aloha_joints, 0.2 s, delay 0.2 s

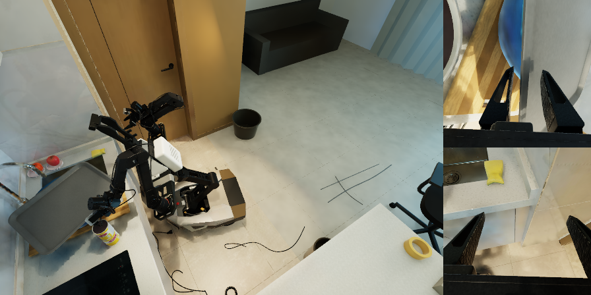R joints 0 0 2 -1 1 0, 139 -330 144, 90 0 -44, 1 -100 1, 93. L joints 32 56 -24 -8 -47 -46, 268 331 159, 71 -30 -63, 46 -48 75, 27. Camera -227 1002 1223, -18 -64 -75, -96 27 0
[0.558, 0.977, -0.419, -0.139, -0.824, -0.802, 0.29, 0.003, 0.007, 0.030, -0.020, 0.010, -0.003, 1.00]

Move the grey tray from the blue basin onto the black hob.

[0.555, 0.979, -0.428, -0.125, -0.819, -0.798, 0.00, 0.003, 0.007, 0.030, -0.020, 0.010, -0.003, 1.00]
